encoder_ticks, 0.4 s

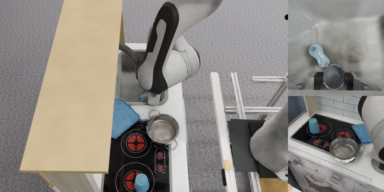R joints -45 34 12 -145 20 180 -6, 354 -233 -29, 9 8 -99, -7 -99 -9, 35. Camera 379 326 783, 1 -55 -84, -100 -2 0
1532,2437,2184,400,2270,4096,1980,35

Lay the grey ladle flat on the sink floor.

1521,2444,2192,403,2271,4101,1969,30
